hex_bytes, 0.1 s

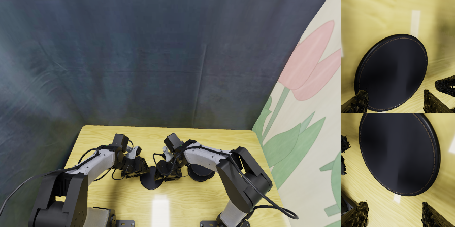R -37 768 307, -55 82 -19, 81 57 11, 54. L -115 767 337, 56 83 8, 82 -56 6, 54. Camera 816, 1 74 68, 100 -1 0

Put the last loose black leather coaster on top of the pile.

7F77FA7FD8087F77FE6DC8008008008008008006D8
